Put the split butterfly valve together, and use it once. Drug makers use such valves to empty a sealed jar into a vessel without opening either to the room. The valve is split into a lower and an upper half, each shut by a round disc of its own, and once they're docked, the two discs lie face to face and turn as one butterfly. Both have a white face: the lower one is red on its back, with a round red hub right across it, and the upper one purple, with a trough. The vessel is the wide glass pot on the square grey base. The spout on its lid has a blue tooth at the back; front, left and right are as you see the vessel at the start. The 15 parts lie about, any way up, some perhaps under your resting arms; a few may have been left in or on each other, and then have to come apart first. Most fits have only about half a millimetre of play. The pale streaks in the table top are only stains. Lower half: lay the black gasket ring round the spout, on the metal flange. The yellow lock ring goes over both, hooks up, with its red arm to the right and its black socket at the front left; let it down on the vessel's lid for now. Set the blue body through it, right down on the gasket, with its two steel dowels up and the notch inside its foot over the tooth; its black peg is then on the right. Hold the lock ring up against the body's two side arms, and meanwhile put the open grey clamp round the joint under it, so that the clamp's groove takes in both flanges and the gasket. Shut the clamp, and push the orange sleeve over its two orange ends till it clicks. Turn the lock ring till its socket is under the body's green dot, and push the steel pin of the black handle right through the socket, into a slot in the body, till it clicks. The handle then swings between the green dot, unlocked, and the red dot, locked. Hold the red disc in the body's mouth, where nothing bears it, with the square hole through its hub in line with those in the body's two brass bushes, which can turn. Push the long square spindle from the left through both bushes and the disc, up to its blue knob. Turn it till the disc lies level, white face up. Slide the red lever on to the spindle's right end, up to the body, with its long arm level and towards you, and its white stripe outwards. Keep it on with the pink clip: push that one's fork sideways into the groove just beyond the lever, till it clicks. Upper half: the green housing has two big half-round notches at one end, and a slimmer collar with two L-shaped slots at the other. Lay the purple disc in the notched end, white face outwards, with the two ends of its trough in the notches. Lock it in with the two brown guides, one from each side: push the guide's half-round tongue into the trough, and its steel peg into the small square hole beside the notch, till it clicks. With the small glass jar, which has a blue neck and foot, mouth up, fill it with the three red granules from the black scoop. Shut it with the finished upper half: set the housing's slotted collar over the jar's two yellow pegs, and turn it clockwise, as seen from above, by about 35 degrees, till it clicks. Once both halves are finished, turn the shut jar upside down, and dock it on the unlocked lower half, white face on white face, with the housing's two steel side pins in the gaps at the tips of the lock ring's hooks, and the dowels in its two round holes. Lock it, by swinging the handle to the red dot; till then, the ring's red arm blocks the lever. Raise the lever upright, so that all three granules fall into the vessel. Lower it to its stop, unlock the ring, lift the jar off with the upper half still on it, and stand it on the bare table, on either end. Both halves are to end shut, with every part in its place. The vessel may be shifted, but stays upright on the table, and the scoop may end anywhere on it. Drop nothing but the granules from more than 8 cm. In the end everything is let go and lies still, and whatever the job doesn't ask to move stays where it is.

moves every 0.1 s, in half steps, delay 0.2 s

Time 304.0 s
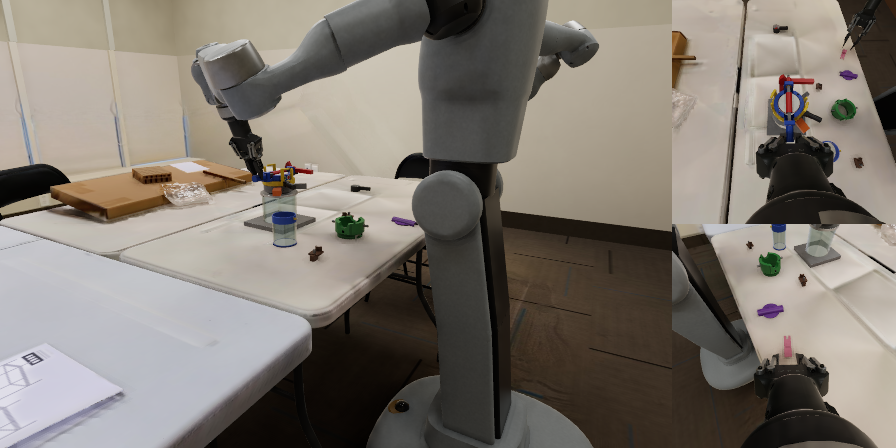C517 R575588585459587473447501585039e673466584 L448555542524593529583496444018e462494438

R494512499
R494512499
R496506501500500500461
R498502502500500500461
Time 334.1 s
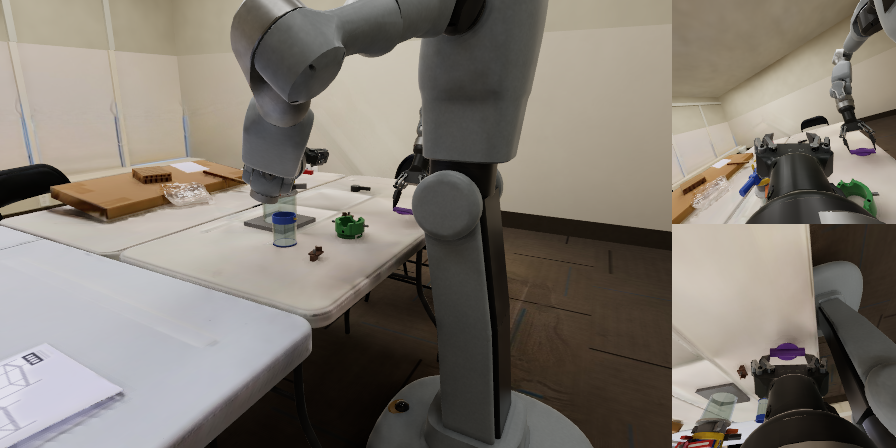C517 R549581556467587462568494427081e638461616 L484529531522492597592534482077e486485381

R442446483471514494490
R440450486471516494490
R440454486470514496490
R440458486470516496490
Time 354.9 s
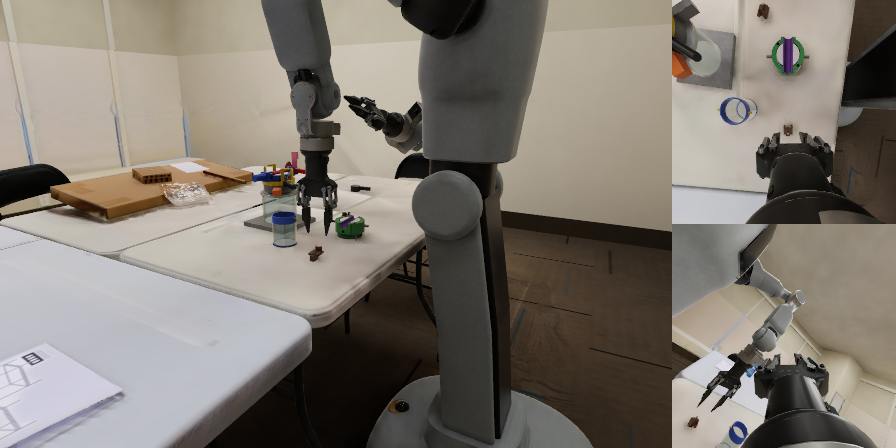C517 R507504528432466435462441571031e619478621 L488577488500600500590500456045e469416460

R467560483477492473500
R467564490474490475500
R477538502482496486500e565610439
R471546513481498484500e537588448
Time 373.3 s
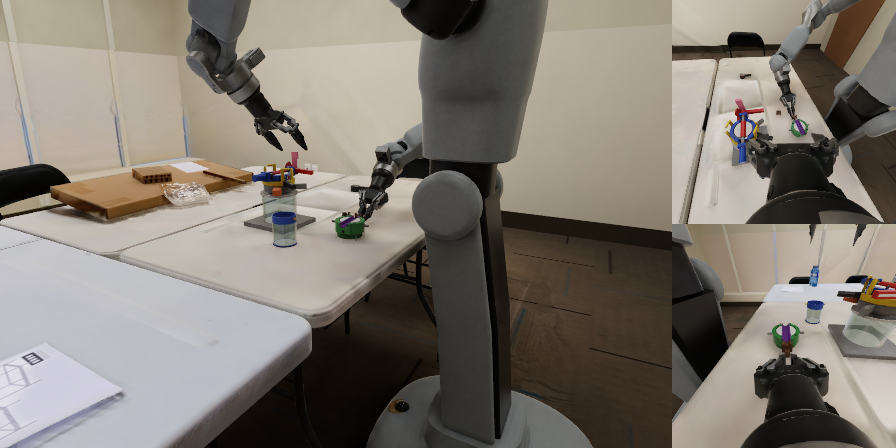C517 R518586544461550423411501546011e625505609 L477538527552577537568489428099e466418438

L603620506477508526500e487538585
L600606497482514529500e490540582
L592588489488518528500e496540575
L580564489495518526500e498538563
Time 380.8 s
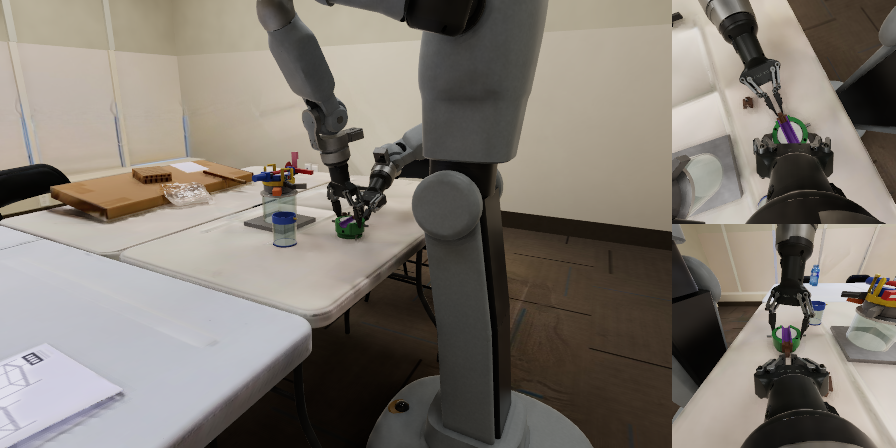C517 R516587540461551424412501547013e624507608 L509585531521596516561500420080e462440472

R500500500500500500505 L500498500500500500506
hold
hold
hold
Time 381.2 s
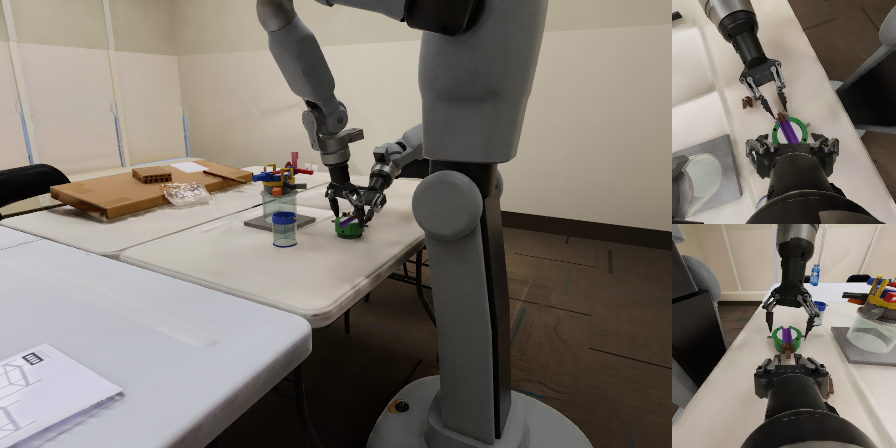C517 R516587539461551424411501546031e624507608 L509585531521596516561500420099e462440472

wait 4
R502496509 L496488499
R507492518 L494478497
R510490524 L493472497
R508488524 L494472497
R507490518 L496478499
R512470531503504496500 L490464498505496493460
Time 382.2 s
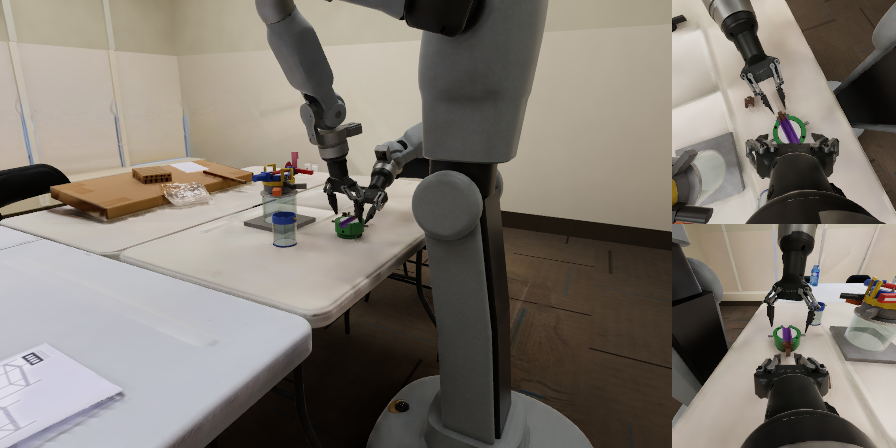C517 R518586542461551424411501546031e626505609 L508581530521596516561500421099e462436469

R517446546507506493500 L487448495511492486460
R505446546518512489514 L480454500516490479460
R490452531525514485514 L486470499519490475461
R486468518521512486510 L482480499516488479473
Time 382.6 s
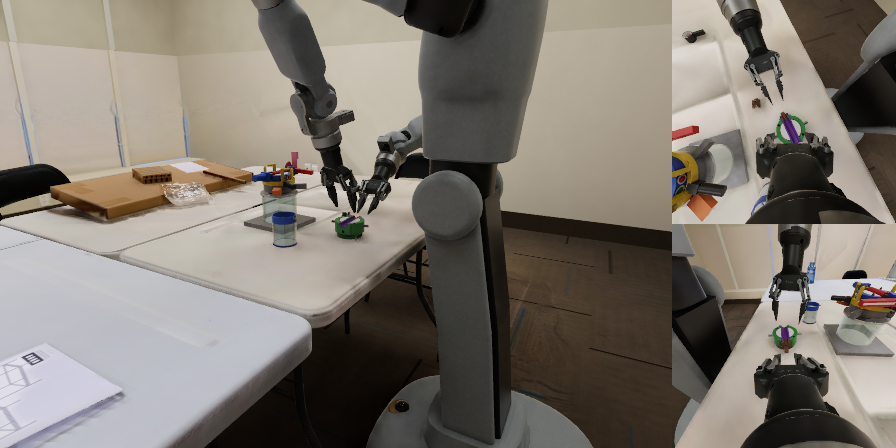C517 R520580550460556428414503551033e629498611 L506573530528593522563500423065e461433459

R484482521518510491500 L486484499514490480485
R487496524516510491500 L487486502514492482500
R489494516511506494500 L488494500508494489500
R488498518509506494500 L492494500506494491500
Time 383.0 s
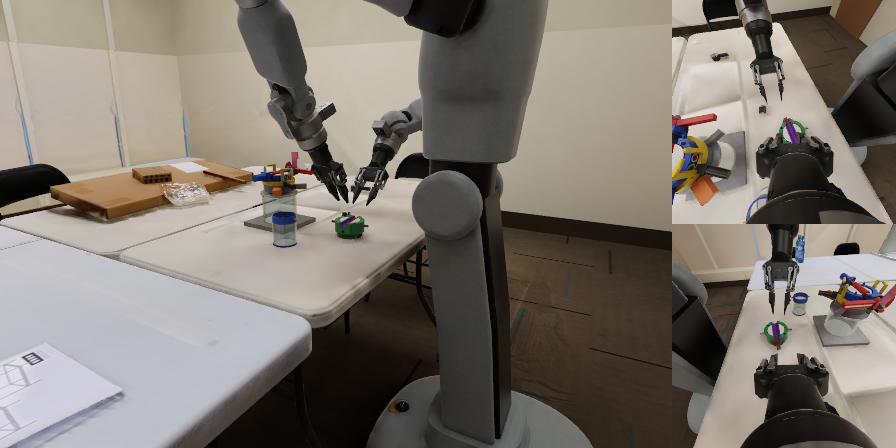C517 R518576555460570441419504559045e631492613 L504567531540584536568498427032e459435444

R488504522512508492500 L494490501509494487500
R483504523514508492500 L488490500511492484500
R484502519512508492500 L488492500509492485500
R484502521514508492500e478498510 L488492500509492485500
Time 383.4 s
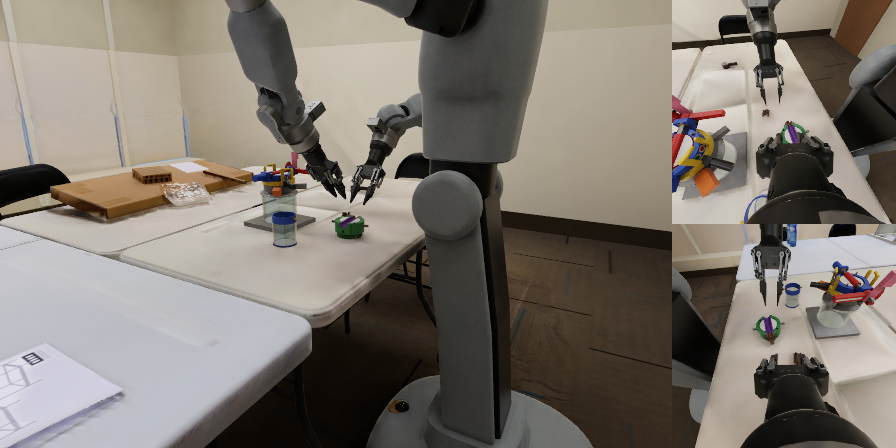C517 R516577560461577450423503564045e629492614 L503565531546578543571497430032e458438437

R483500523514508491500e473496511 L489488502511492484500
R483498523514510489500 L485488501513492484500
R487498516511506494500 L490492500508494489500
R491496502 L487488502511490484500
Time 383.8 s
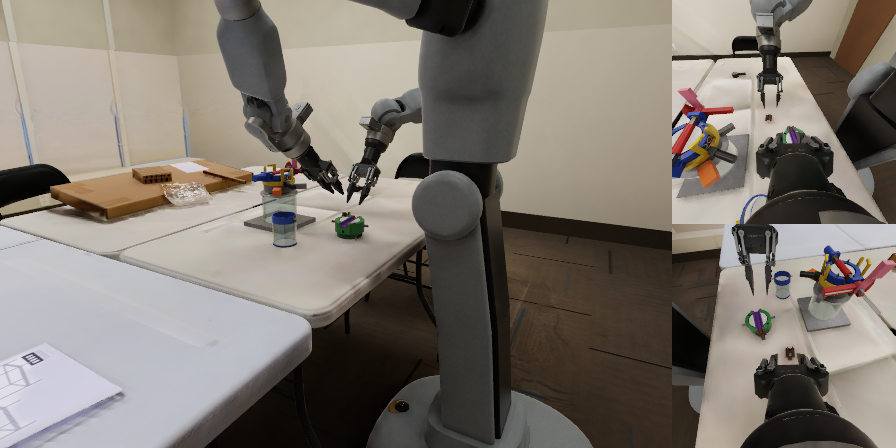C517 R514578565464585461428502569045e625492615 L501562531552568551574494433032e458442430

R498498498 L487478504519488477500
L484492499511492484500
Re493488507 L484488501511492484500
Re492486509 L482476507519488477500
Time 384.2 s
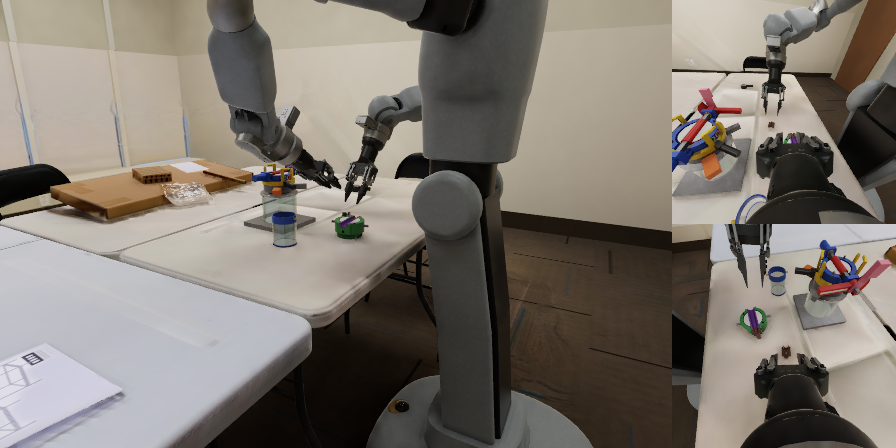C517 R512578566465587464429500570045e623493616 L499558531556556561577491437032e458448423

L484492499511490484500
L485492501511492484500
L485476505519490477500
L484492499511492486500
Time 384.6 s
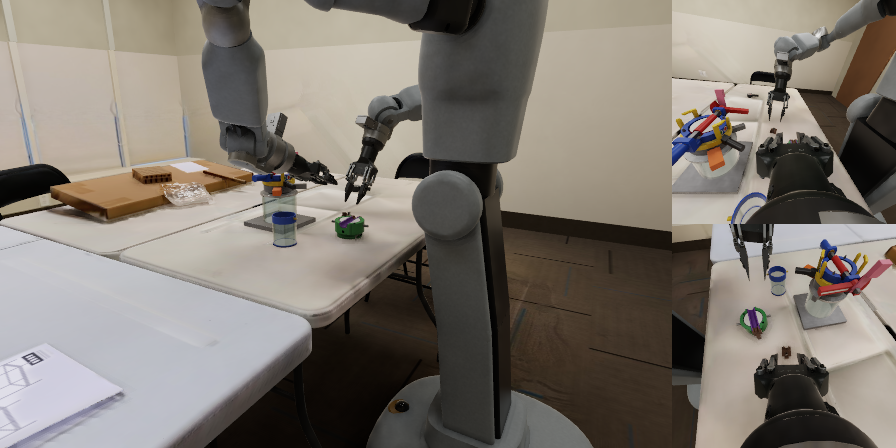C517 R512578566465587464429500570045e623491616 L497554532559542569579486441032e459453419

L484490501511492486500
Re495486507 L485474505519490477500
Re492484509 L486492497511492484500e509546475
L486494499511490486500e511548474
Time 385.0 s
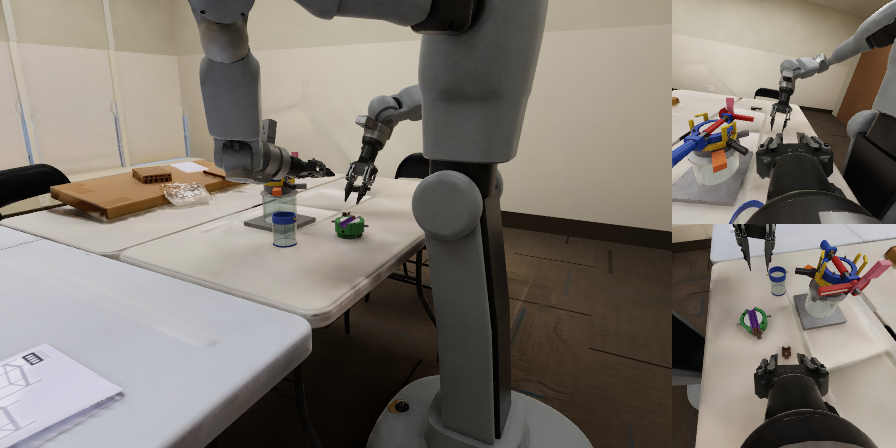C517 R512578566465587464429501570045e623491617 L495549533559525577580481444032e459459417

L483478505517488477500
L488490500511492484500
L485492501511492488500
L485480503516492483500e514550480
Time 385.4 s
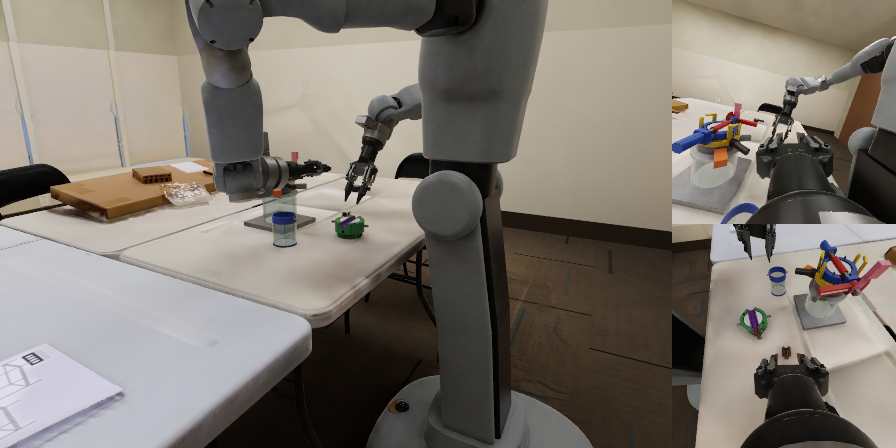C517 R512578566465587464429500570045e622489617 L493546533556509582581475447032e461468413

L490490498512492482500e519554477
Re493486507 L484490501511490484500
Re493484507 L487488502511492484500
L489492502511494486500
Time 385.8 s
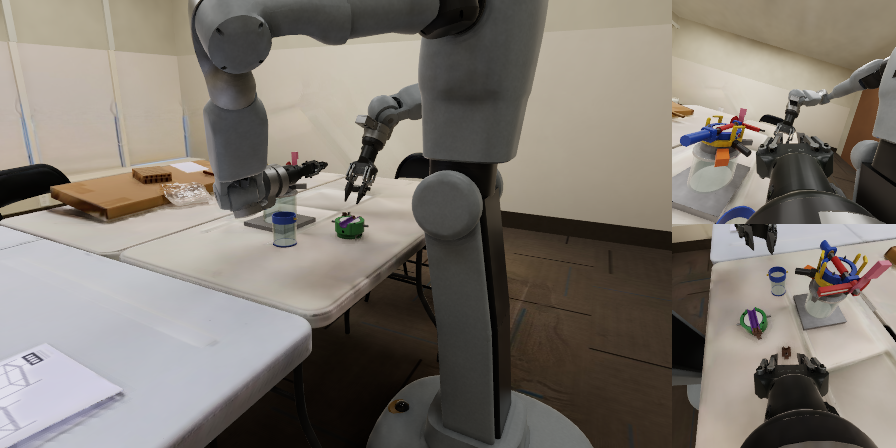C517 R512578566465587464429501570045e622489618 L490542533552495585581470449032e463476411

L492492500508494489500e517540485
L492492500508494489500e520540481
L490492500508494489500
L493494503508496491500
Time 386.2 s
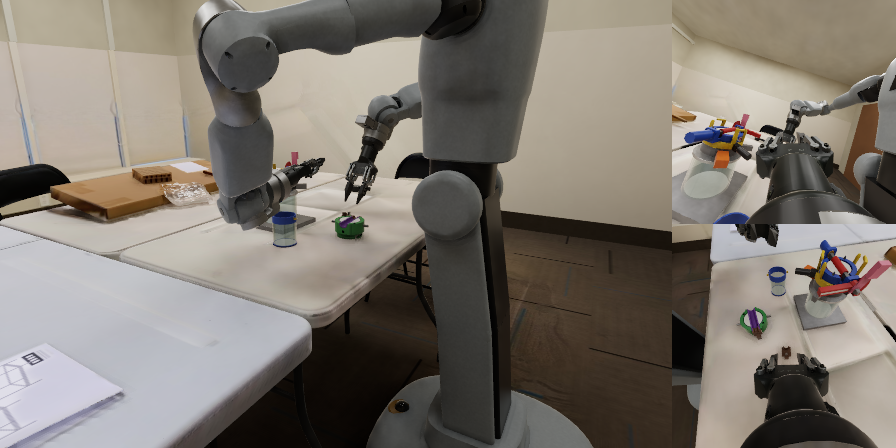C517 R512578566465587464429500570045e621487618 L489540534547483587580466450032e465482410

L494494501506496491500
Re493486507 L494496499506496491500e517530487
Re493484507 L494494501505496493500e522534484
L494498501503496494500
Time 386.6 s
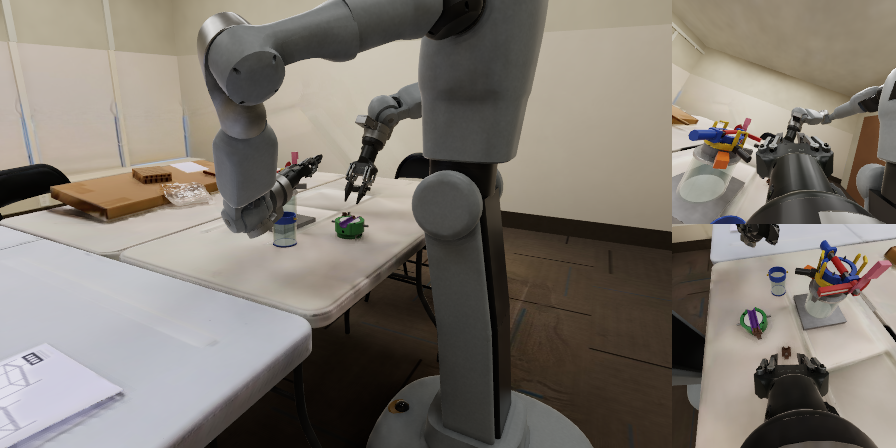C517 R512578566465587464429501570045e621487618 L487538534543476587579463451032e467487409

L494496499505496495500
L494496499505496493500
L496496501506496491500
L496494501506496491500e520532490
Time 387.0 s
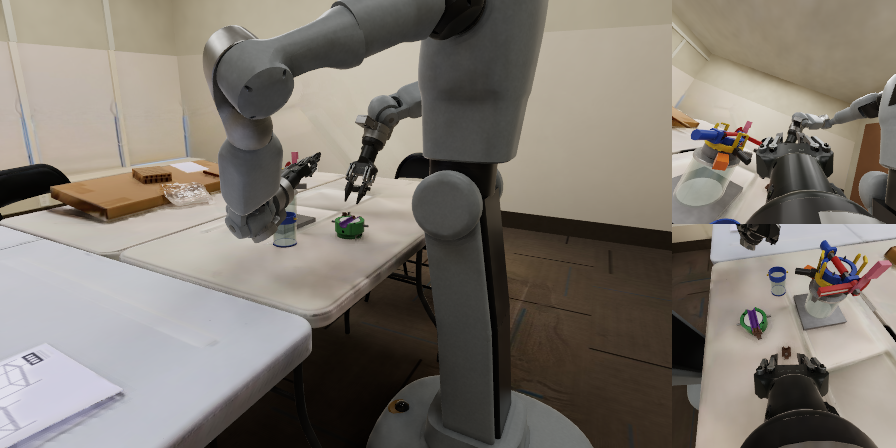C517 R512578566465587464429500570045e620485619 L486536534539470587578461452032e470492407

L496496501505496493500e523534486
Re493486507 L492494500505496493500
Re491484506 L492494500505496493500
L498498500503498494500
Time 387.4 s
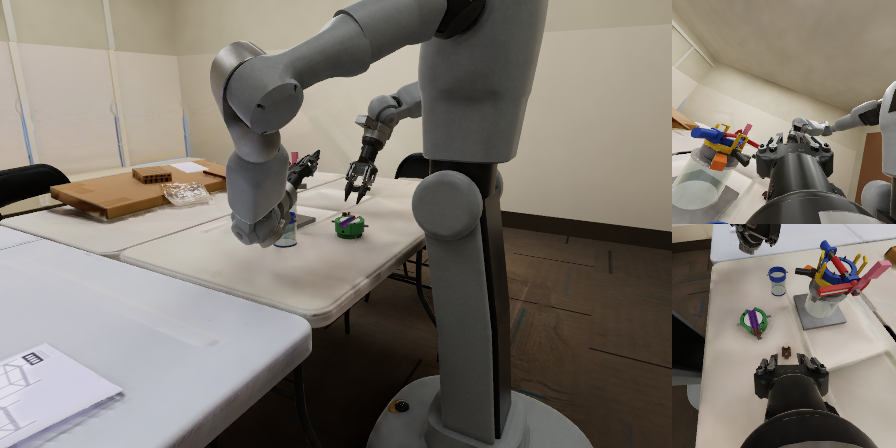C517 R512578566465587464429501570045e620485619 L485535534535464587577459452032e472496406

Le509512496
Le509510496
L498504502
L496504501
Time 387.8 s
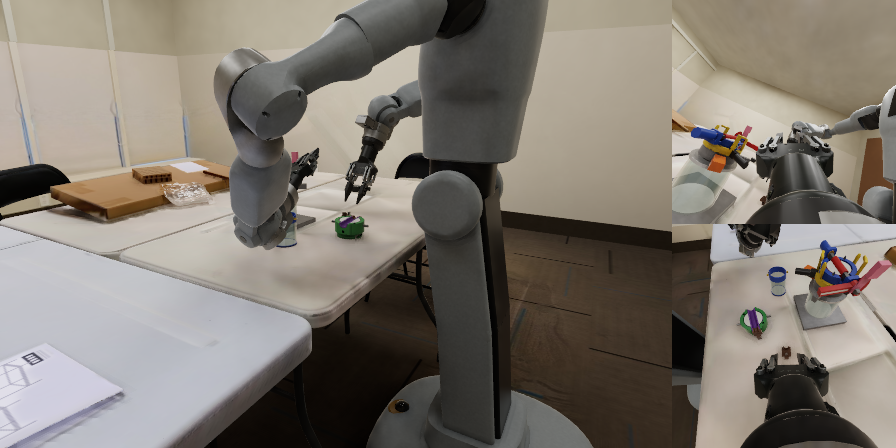C517 R512578566465587464429500570045e619483620 L485534534533461586576458451032e474498405

L498504500
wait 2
R493518495
R488532488
R491538484
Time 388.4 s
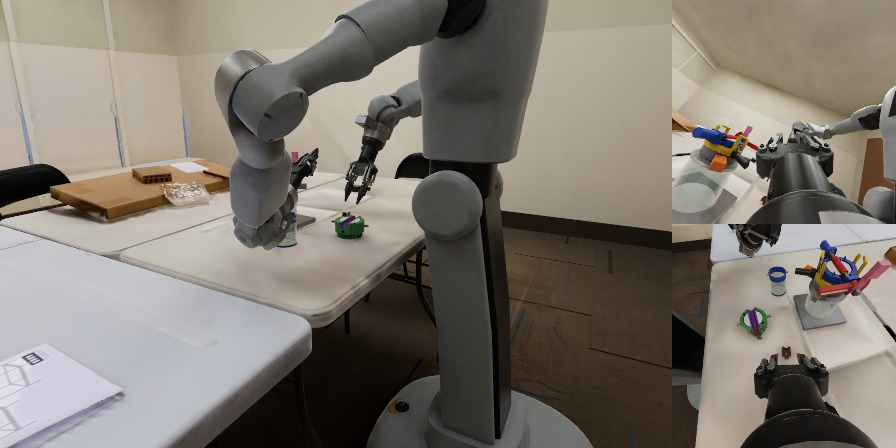C517 R512578566465587464429500570045e619483620 L485534534533461586577457452032e474499405

R496526489
R495520493
R495520493e479498504
R496520491e476496506
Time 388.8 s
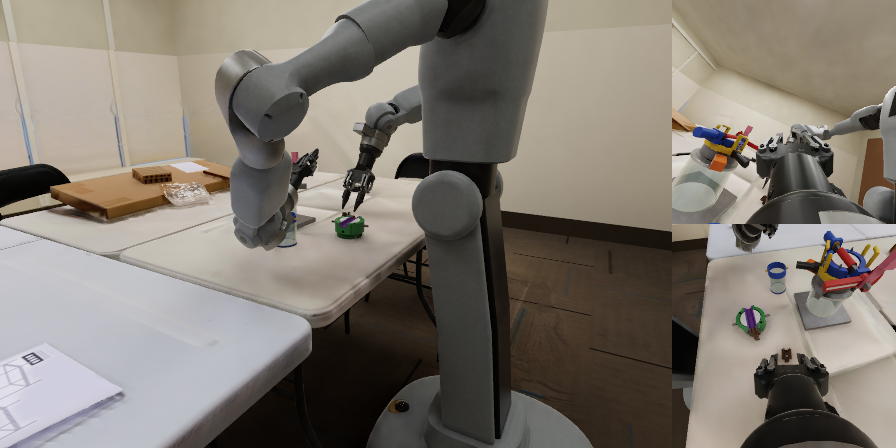C517 R510583564465587464429500570045e616486620 L485534534533462586577457452032e474499405

R495516495
R495510495
R495510495
R495514495
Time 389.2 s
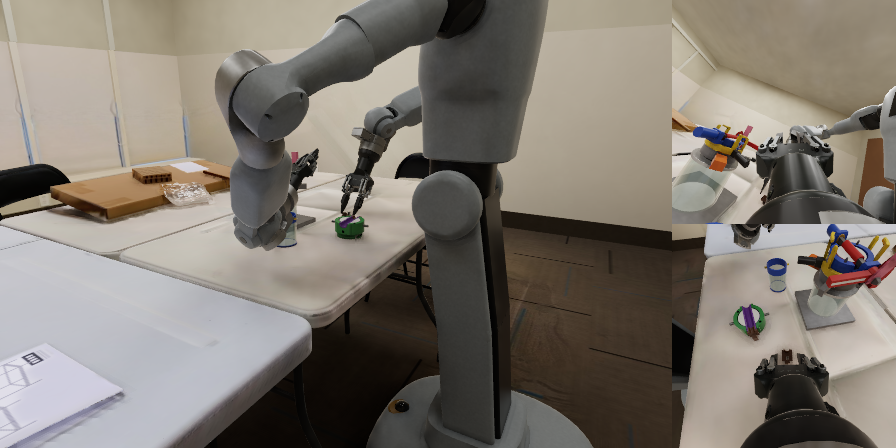C517 R509587563465587464429500570045e613486620 L485534534533462586577457452032e474499405

R497514493
R499510496500500498460e487496504
R500506498500500498460e489494504
R498500500500498500466
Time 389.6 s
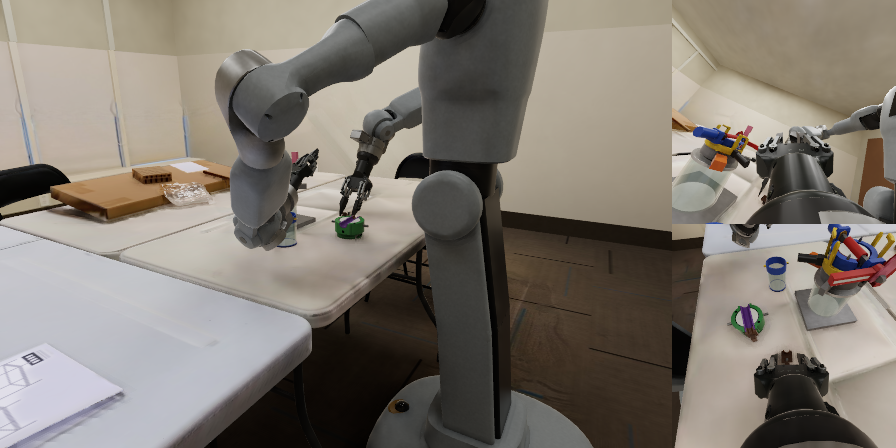C517 R508588562465587464429501570039e611487620 L485534534533462586577457452032e474499405

R498500500500500500475
R500502500500500500475
R500502500500500500475
hold
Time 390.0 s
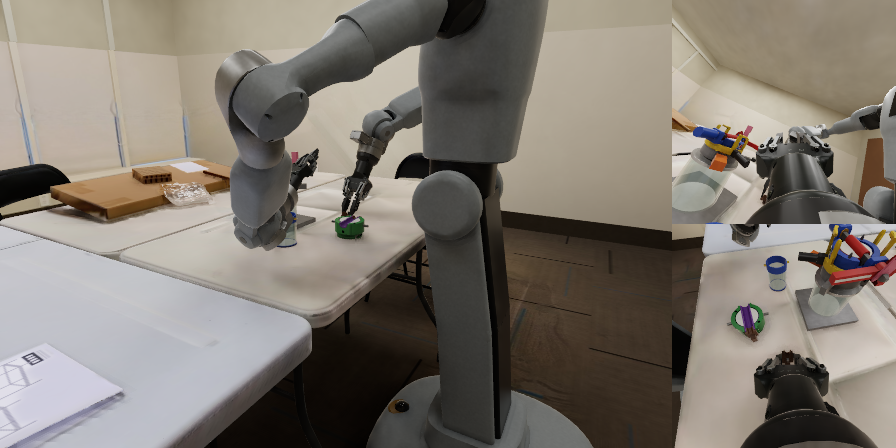C517 R508589562465587464429501570025e611486621 L485534534533462586577457452032e474499405

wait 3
R500470498
R500438498
R486412489489500504490
R477410481478500506490
R470416478470500508490e505472507
R466422475466500510490e499478506
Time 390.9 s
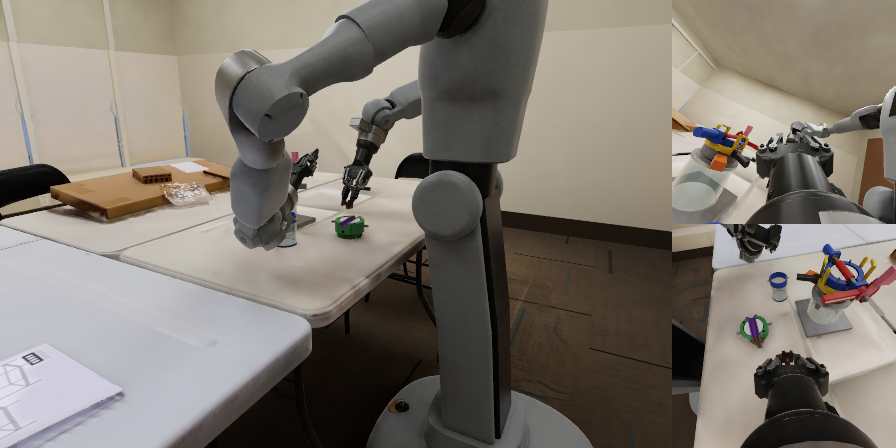C517 R507577560465584459429505570025e612483621 L485534534533462586577457452032e474499405

R467430479466500508490
R468432477466502508490
R464428477464502509490
R467430473464500509490
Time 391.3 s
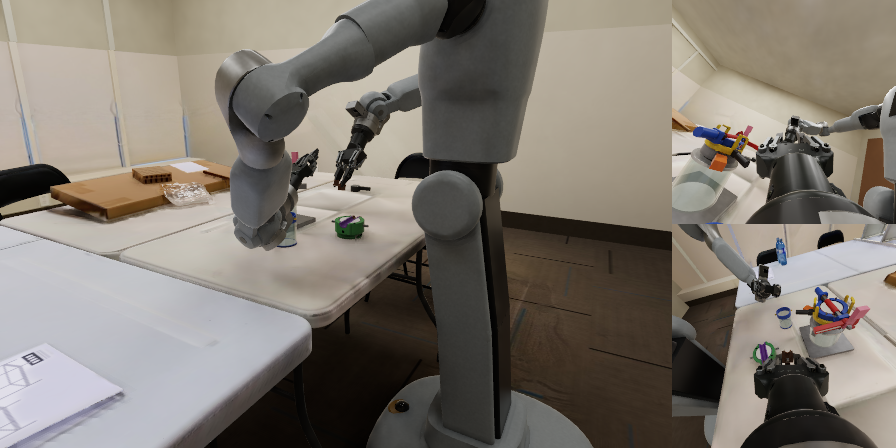C517 R501560553461569439428518567025e612480622 L485534534533462586577457452032e474499405

R467432473464500509490
R465430471462500509490
R467432471464500507490
R467430471464500507490
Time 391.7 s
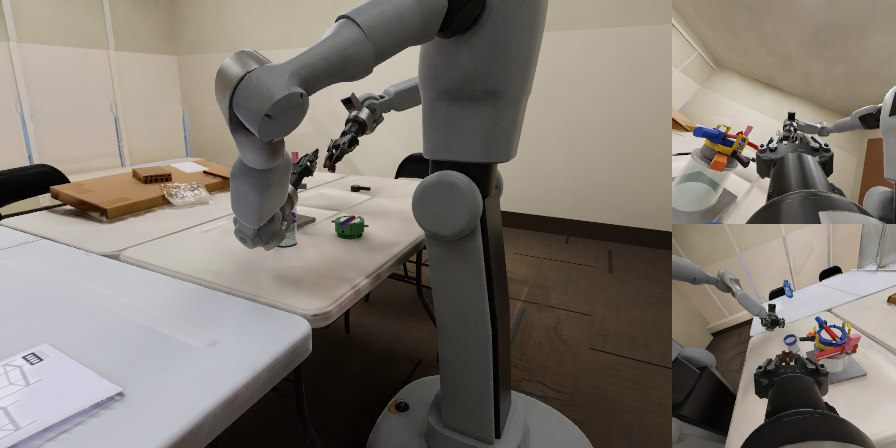C517 R494545547457547423426531560025e610482622 L485534534533462586577457452032e474499405

R467428471464500509490
R467432471464500509490
R481462482479500504490
R495490495494500501490
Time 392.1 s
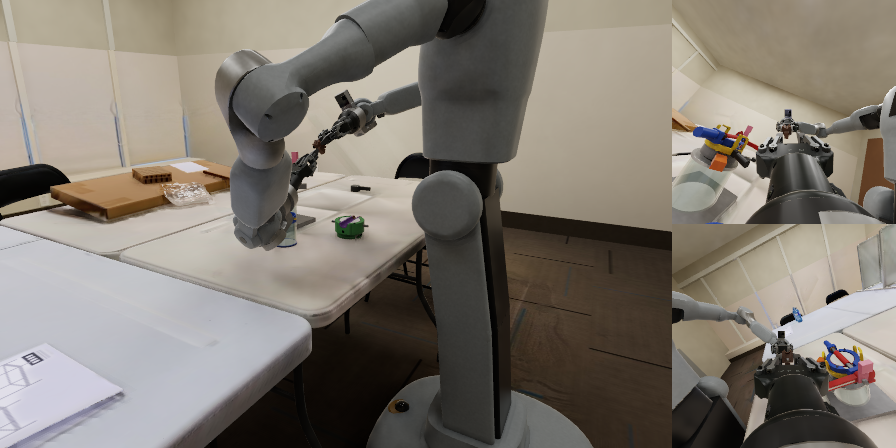C517 R488529541455522414424542550025e606487621 L485534534533462586577457452032e474499405

hold
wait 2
L502496509
L503494515
L507490516
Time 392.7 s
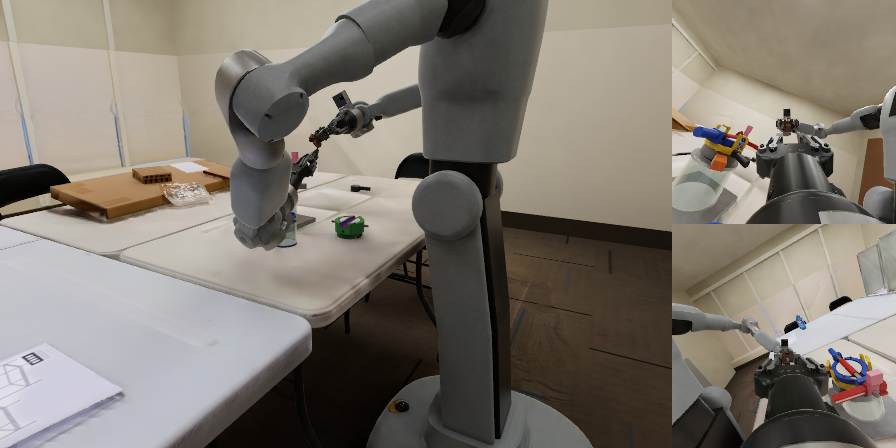C517 R486526539454516412424544548025e604489621 L485534534533462586577457452032e474499405

L506490513e509514498
L506490513e513516494
L504492513
L504492511
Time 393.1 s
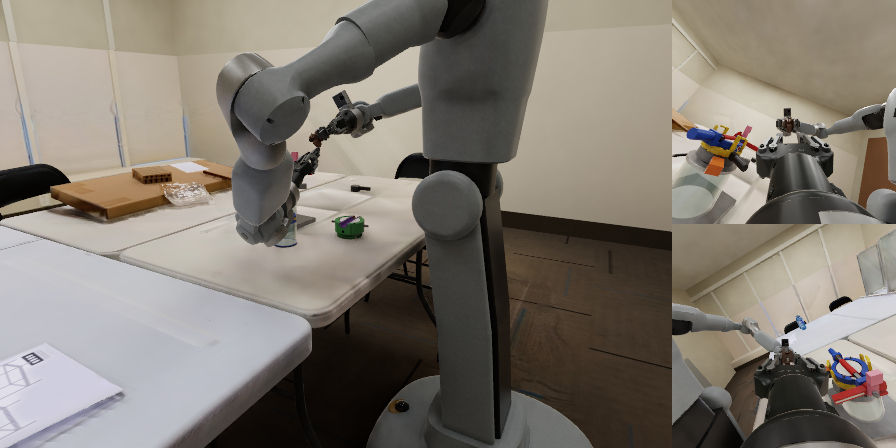C517 R486526539454516412424544548025e604489621 L485533537533462587577457452032e475500405

L504494509502500500500
L504494509
L502492509e511514496
L500492508e514514492
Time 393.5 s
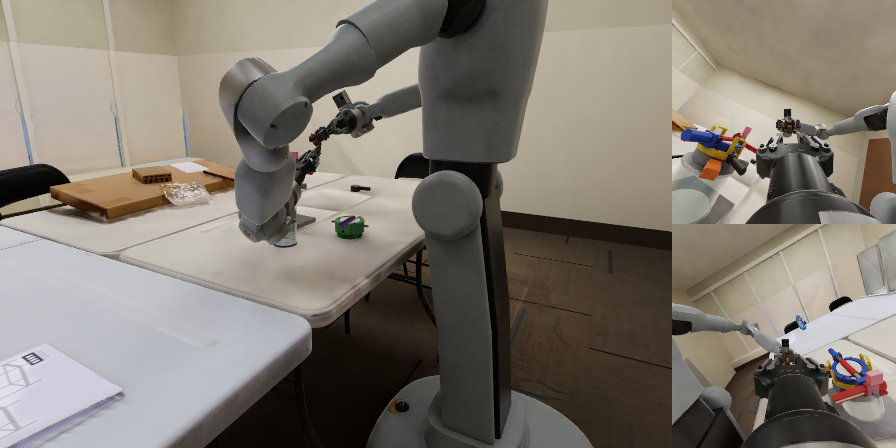C517 R486526539454516412424544548025e604488621 L486533539533462586577457452032e475502406

L500494508
L504494509
L505494507
L505492507
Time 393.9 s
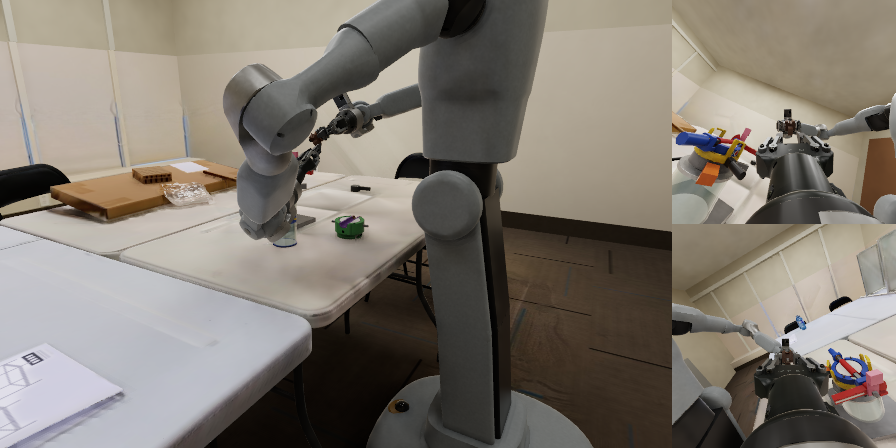C517 R486526539454516412424544548025e604488621 L486532541533461586577458452032e477504405

L504492509e509510496
L504492509e511514496
L503494507
L504496503500500500468
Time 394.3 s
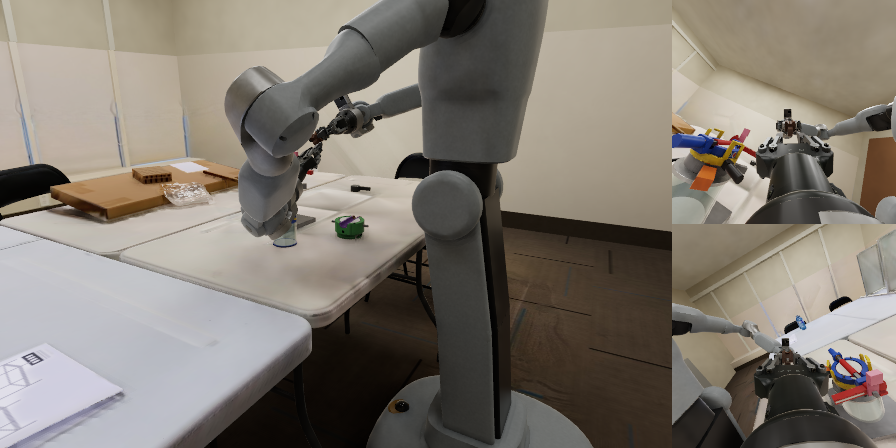C517 R486526539454516412424544548025e604488621 L487531542533462586577458452032e477505405

L504498501500500500468
L502498500502500500478
L498500500500500500489
L498500500500500500489
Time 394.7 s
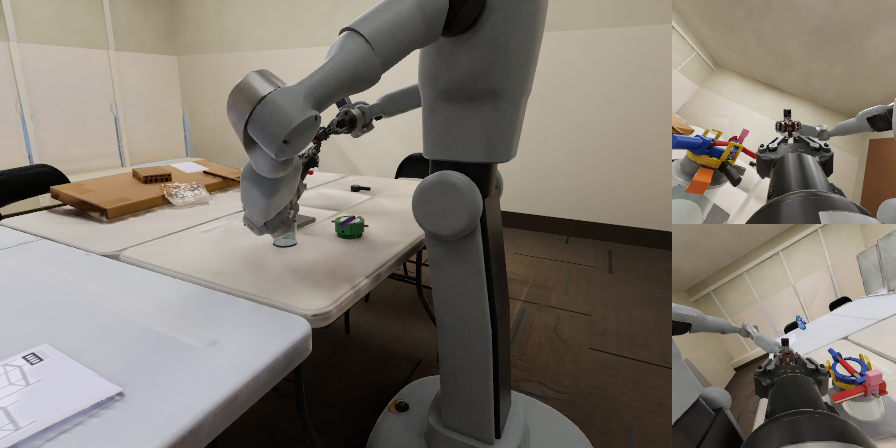C517 R486526540454516413424544548025e604488621 L488530543533461586577458452011e478505405

L500498498500500502489
L500500498
L498500498
hold
hold
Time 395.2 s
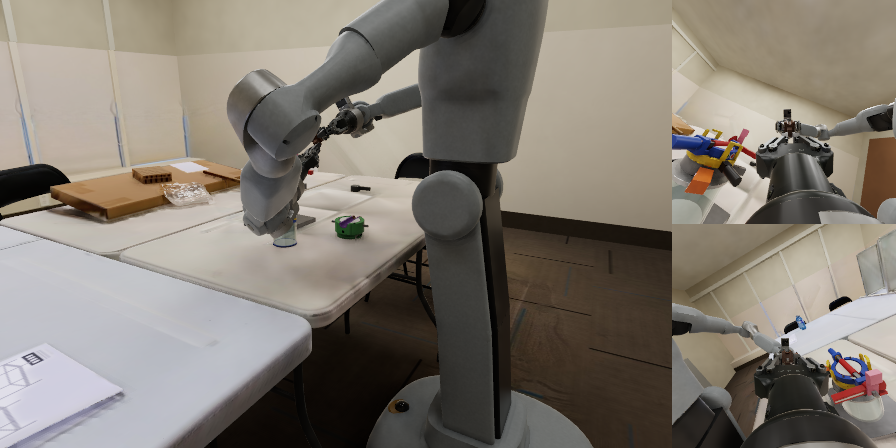C517 R486526540454516412424544548025e604488621 L488530543533462586577458452011e478505405

R500500500500500500514
R500500500500500500514
R500500500500500500512
hold
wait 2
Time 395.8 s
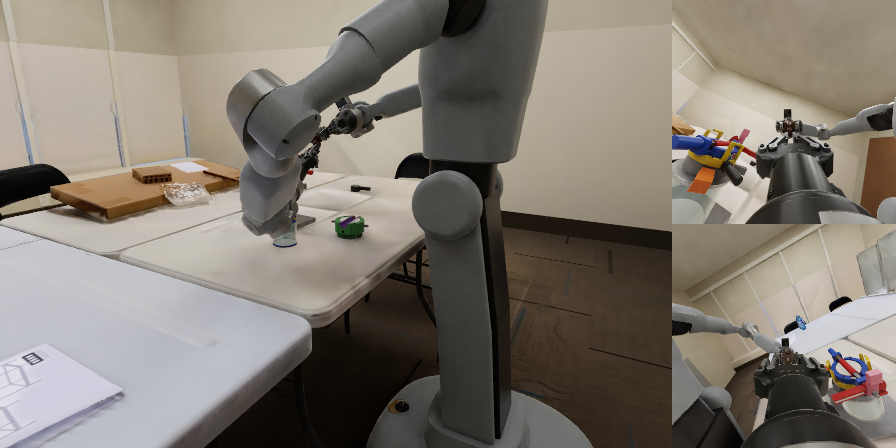C517 R486526540454516412424544548037e605488621 L487531543533462586577458452011e478505405

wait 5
R504500509
R510498520
R513496529
R512496531
R508496524 Le511510496
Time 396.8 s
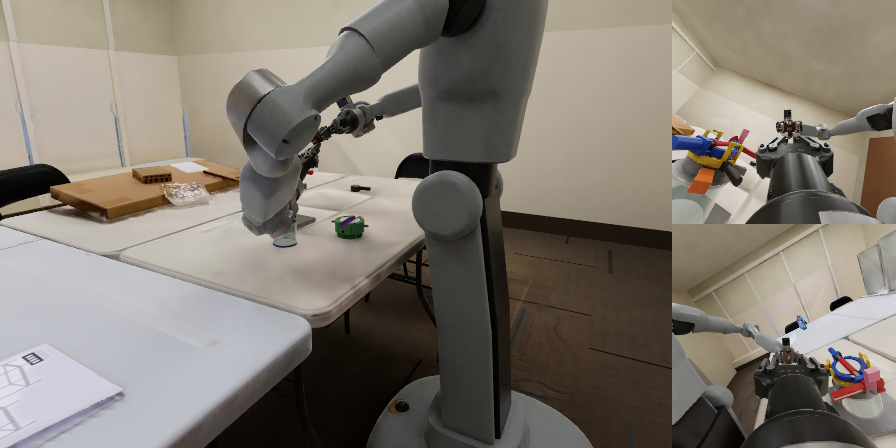C517 R488526541455515412424544547038e606488621 L487530543533462586577458452011e478505405

R509508514508496500540 L498504491e512508490
R513520507516492501540 L493510482498500502490
R513524505518490501540 L490516478
R512520502515492499531 L489518475495498505490
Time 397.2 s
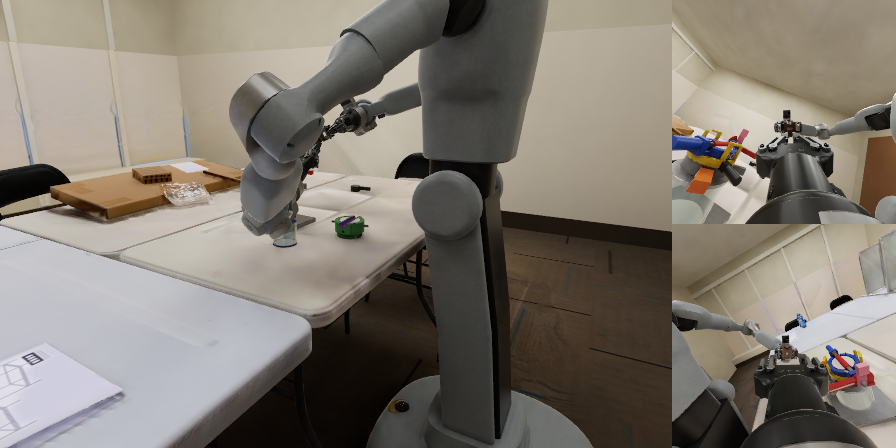C517 R490527545456519412422542547059e607486621 L488531542534462586577459452011e479506404

R506514499510496500520 L492520478495498507490
R505512495508496500509 L492520476495500507490
R505514495508494500500 L496522477495500507490
R503512494510494500500 L492522476494500509490e512496480
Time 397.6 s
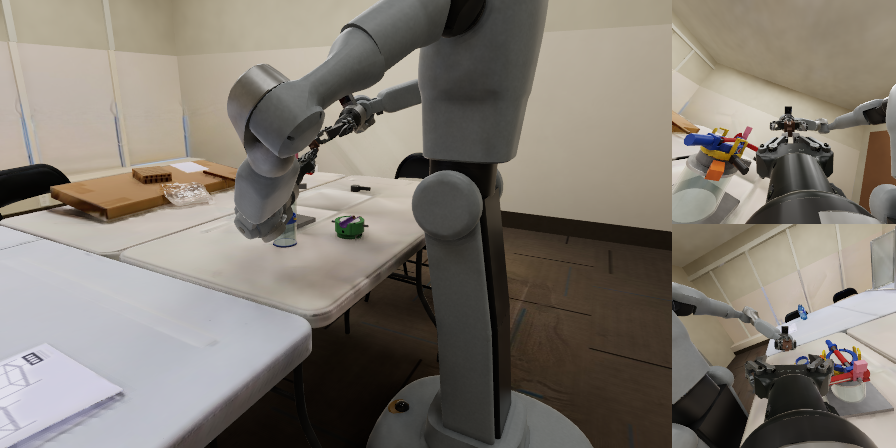C517 R493530545461527412420537547098e607485622 L486534537535466587579461453011e480504401

R503514494510494500500 L492522476495500507490e514498480
R503512494508496500500 L490520478495498507490
R503512493508496500500 L492520478493498507490
R505512493508496500500 L496520481495498507490
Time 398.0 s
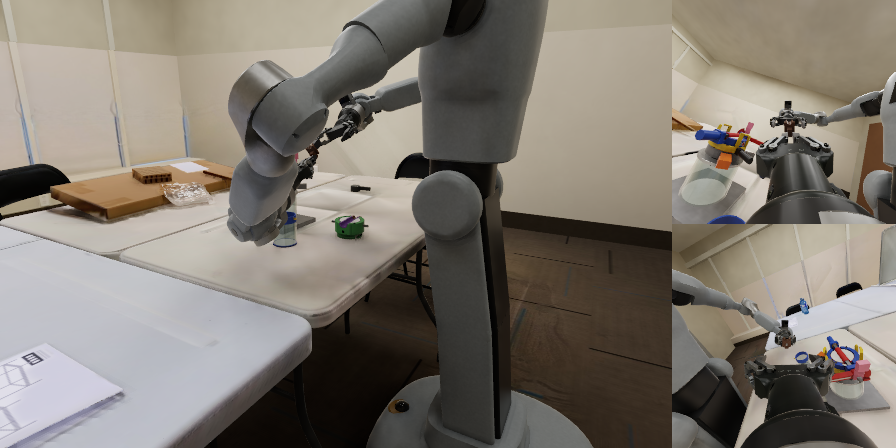C517 R494533544464533413418534546099e605484622 L485538532537471588581464454011e481503398

R503512493508494502500 L501524484495500507490
R503514494510494500500 L503528484492500509490
R505514495510494500500 L500530482492500509490
R505512495508494500500 L501526482494500509490e511502486
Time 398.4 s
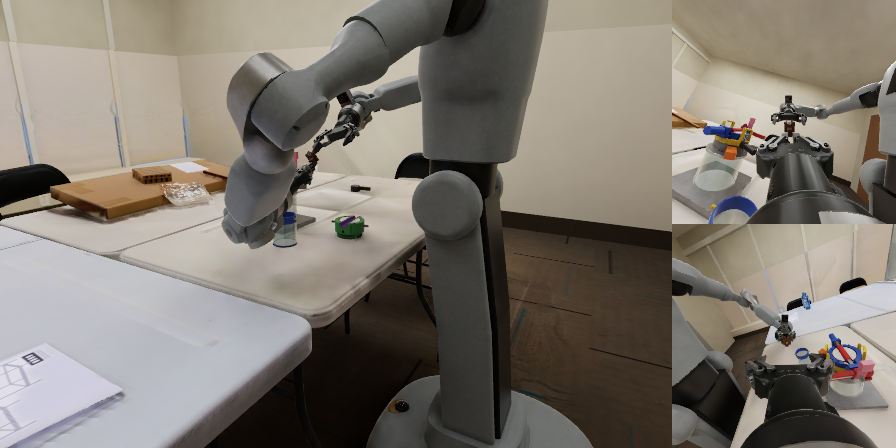C517 R495536543467538414416531545099e604484622 L485542529539477589583467455011e482501396

R505514493508494500500 L503526484494500509490e513504486
R505512493510494500500 L499526484495498507490
R503508494508496502500 L498518489495498505490
R501508494506496501500 L502522490495500507490
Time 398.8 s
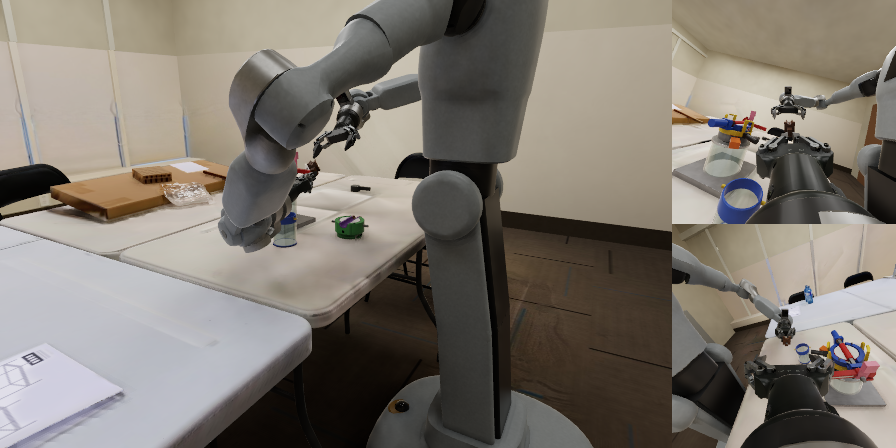C517 R496539543471544415415528544099e603483622 L486547525541483590585471456011e483500393

R503514494508496500500 L506526491494500509490
R505514493508496500500 L508528491494500509490
R505512493508494500500 L508528489495500507490
R505514493510494500500 L510528490495500507490e512508492
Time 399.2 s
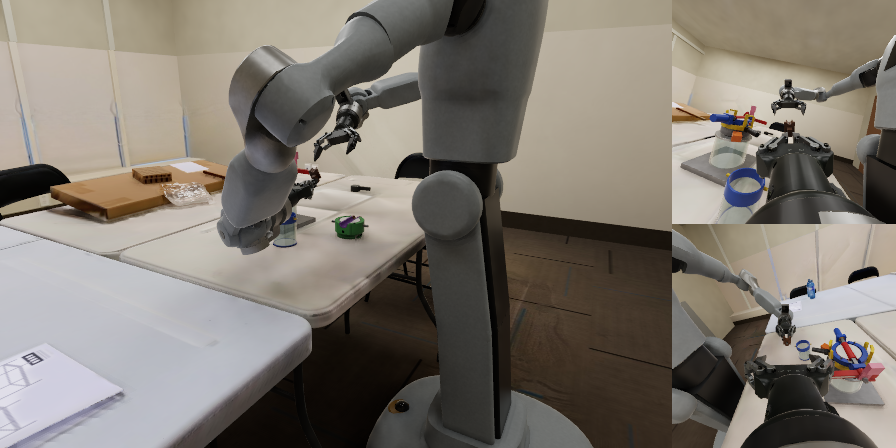C517 R497541542473548417413525543099e601483623 L487551523541489590587474457011e484499392

R503512493510494500500 L510530490494500509490e514508491
R505512495508496500500 L505526493494500509490
R503510494506496501500 L503520494495500507490
R503512494508496502500 L505522495497500506490
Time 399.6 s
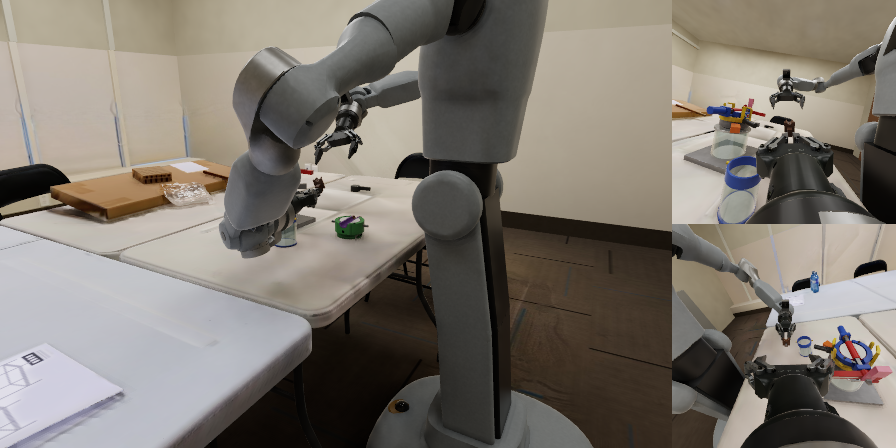C517 R498544541476553419412522541099e600482623 L489557521543495590588478457011e485500391

R503512494510496500500 L509526494497500507490
R503510494508494500500 L511532494495500507490
R503510494508494500500 L512528492495500507490e514508492
R505514495508494500500 L512528492494502509490e514510492
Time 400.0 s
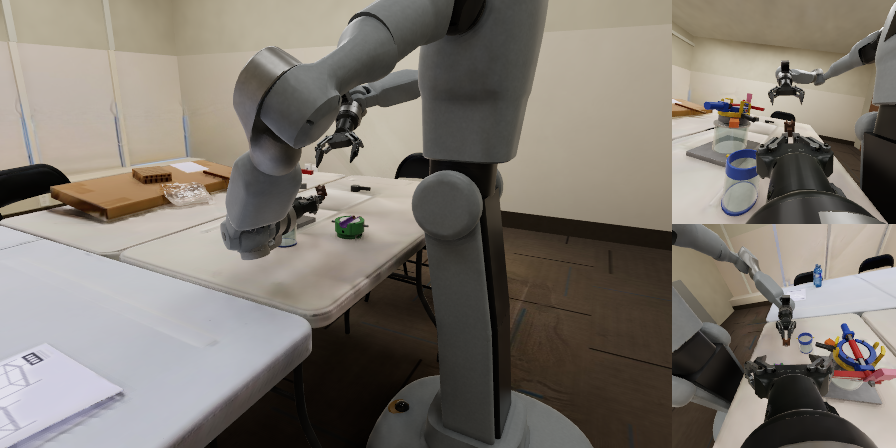C517 R499546540478558421410520539099e599482623 L490562520543500590589482457011e485500390

R505512493508496500500 L511526496495500507490
R505512493508496500500 L508524500495500507490
R505512495510494502500 L511528496495502507490
R503512494510494502500 L509528494497500507490
